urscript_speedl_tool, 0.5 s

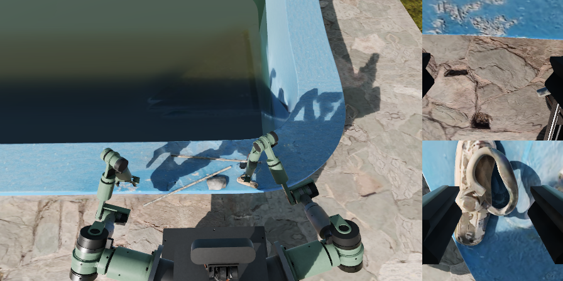R 217 1330 550, -2 100 0, 22 0 98, 49. L -424 1287 472, -1 100 -3, 100 2 1, 75. Camera 1388, 1 87 50, 100 -1 0

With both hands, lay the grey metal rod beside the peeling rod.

speedl(in_tool([0.156, 0.063, -0.002, 0.00, 0.01, -0.78]), a=5) # right
rq_move(86) # right
speedl(in_tool([0.000, 0.000, 0.000, 0.00, 0.00, 0.00]), a=5) # left
rq_move(0) # left
